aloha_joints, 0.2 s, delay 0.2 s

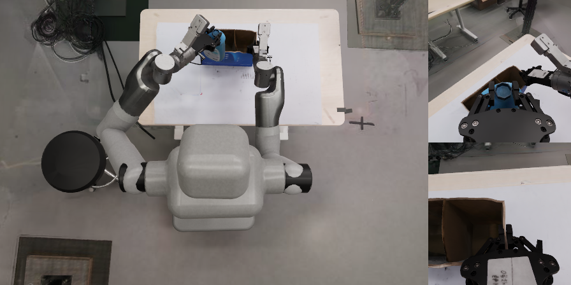R joints 13 -1 -7 -102 10 62 -15, 564 -179 168, 79 -1 -61, -1 -100 0, 3. L joints -39 30 34 -118 -64 58 17, 498 -2 374, 69 -62 -38, -67 -74 0, 26. Camera -10 7 1323, 13 -1 -99, 1 -100 1
[-0.676, 0.516, 0.597, -2.062, -1.118, 1.008, 0.298, 0.38, 0.220, -0.026, -0.121, -1.777, 0.175, 1.084, -0.262, 0.05]

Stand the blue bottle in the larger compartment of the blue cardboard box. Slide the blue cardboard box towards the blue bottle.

[-0.698, 0.233, 0.655, -1.949, -1.129, 1.023, 0.763, 0.23, 0.220, 0.014, -0.173, -1.777, 0.300, 1.064, -0.370, 0.29]
